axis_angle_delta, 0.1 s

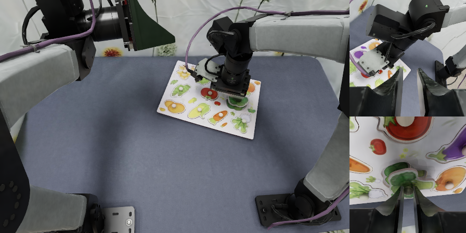R 323 -164 35, 8 -10 -99, 92 -38 11, 13. L 327 54 268, 17 -99 0, -83 -14 54, 19. Camera -25 77 565, 48 -7 -88, -8 -100 4

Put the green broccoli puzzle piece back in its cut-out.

right position: -0.1 0.0 0.1; rotation: -0.04 0.99 -0.10 0.4; gripper: 0.0
left position: 0.0 0.0 0.0; gripper: 2.0
